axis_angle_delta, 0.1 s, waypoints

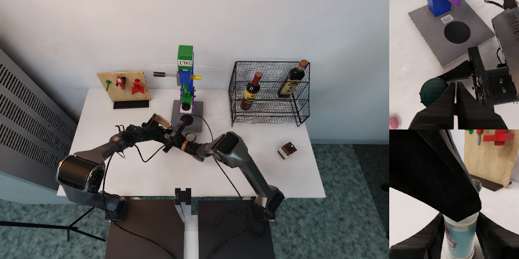R 334 144 52, 50 85 -17, 86 -51 1, 37. L 319 125 103, 46 -42 -78, -63 -77 4, 0. Camera -110 0 965, 46 -2 -89, 0 -100 2

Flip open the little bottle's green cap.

right rotation: -0.79 0.27 0.54 0.3; gripper: 2.1
left position: 2.2 3.4 1.4; rotation: 0.18 -0.75 0.63 4.1
